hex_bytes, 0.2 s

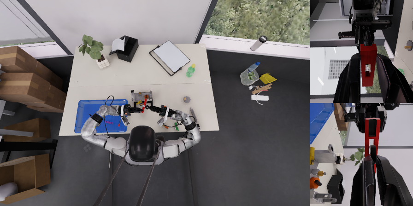R -18 772 212, -97 1 26, -1 -100 -1, 5. L -70 773 197, 100 -1 3, 1 100 1, 18. Camera 1053, 1 95 30, 100 -1 0

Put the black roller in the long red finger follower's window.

8047F581B81B8017FFFFF800800800800800800F58
